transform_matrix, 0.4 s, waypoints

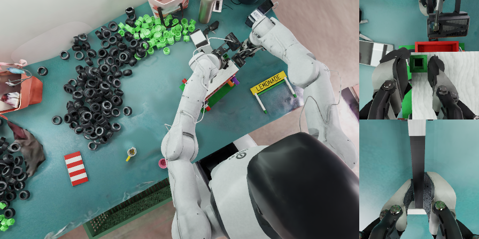R 489 -356 29, -6 21 -97, 97 25 0, 12. L 491 -212 205, 13 -63 -77, -98 -19 -1, 21. Camera 296 130 1265, 4 -2 -100, -48 -88 0
right matrix: -0.239 0.969 -0.059 0.489 0.945 0.247 0.214 -0.356 0.222 -0.005 -0.975 0.029; gripper: 0.012
left matrix: 0.133 -0.982 0.131 0.491 -0.755 -0.186 -0.629 -0.212 0.642 -0.015 -0.766 0.205; gripper: 0.021

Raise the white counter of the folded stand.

right matrix: -0.240 0.969 -0.059 0.489 0.945 0.247 0.216 -0.356 0.224 -0.004 -0.975 0.029; gripper: 0.000
left matrix: 0.132 -0.983 0.129 0.492 -0.755 -0.184 -0.629 -0.221 0.642 -0.014 -0.766 0.204; gripper: 0.000
